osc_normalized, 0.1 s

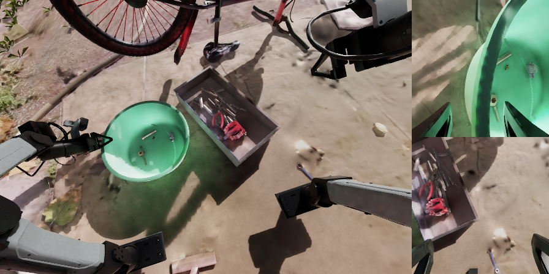R 271 -351 420, 48 1 -88, 1 -100 0, 98. L 431 370 134, 35 -50 -79, -19 -87 46, 52. Camera 84 -10 687, 38 -4 -92, -29 -95 -7

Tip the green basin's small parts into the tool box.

[0.000, 0.000, 0.000, 0.000, 0.000, 0.000, -1.00, 0.006, -0.008, -0.015, 0.000, 0.000, 0.000, -0.06]
